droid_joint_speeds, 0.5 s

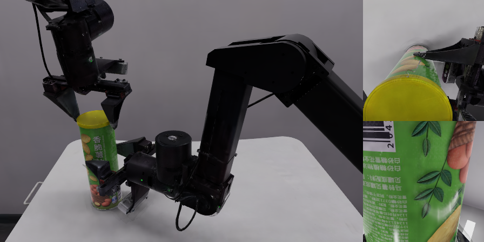R joints 58 141 60 80 0 177, 303 177 122, 53 84 -2, -85 53 -2, 65. L joints -22 90 73 -61 -1 1, 300 183 205, 16 -8 -98, -38 -92 1, 86. Camera -227 28 447, 91 -2 -42, -3 -100 0

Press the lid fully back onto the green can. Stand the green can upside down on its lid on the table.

[0.00, 0.00, 0.00, 0.00, 0.01, 0.01, 0.71, -0.04, 0.13, 0.44, -0.28, 0.00, -0.02, 0.00]
